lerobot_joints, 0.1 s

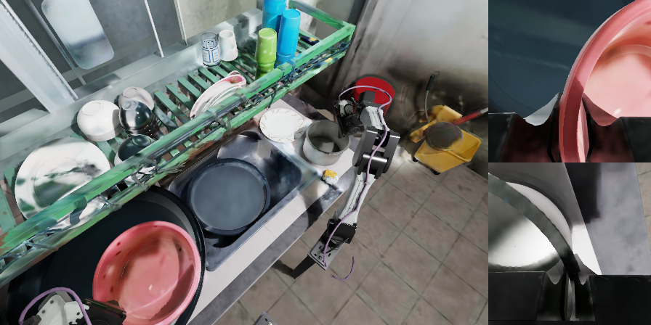R joints -64 123 101 -46 -18 -35, 240 -643 68, 44 -19 -88, -43 -90 -2, 4. L joints 40 88 99 -63 34 17, 322 392 285, 75 -9 -66, 10 -97 24, 19. Camera 72 188 966, 37 -39 -84, -73 -68 0
{"right_j1.pos": -64.3, "right_j2.pos": 122.8, "right_j3.pos": 101.5, "right_j4.pos": -46.4, "right_j5.pos": -18.2, "right_j6.pos": -34.6, "right_grip.pos": 5, "left_j1.pos": 40.4, "left_j2.pos": 88.3, "left_j3.pos": 98.8, "left_j4.pos": -62.9, "left_j5.pos": 33.7, "left_j6.pos": 17.1, "left_grip.pos": 22}

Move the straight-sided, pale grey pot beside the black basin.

{"right_j1.pos": -64.5, "right_j2.pos": 121.6, "right_j3.pos": 105.5, "right_j4.pos": -50.5, "right_j5.pos": -19.2, "right_j6.pos": -34.5, "right_grip.pos": 0, "left_j1.pos": 40.4, "left_j2.pos": 88.3, "left_j3.pos": 98.8, "left_j4.pos": -62.9, "left_j5.pos": 33.7, "left_j6.pos": 17.1, "left_grip.pos": 0}
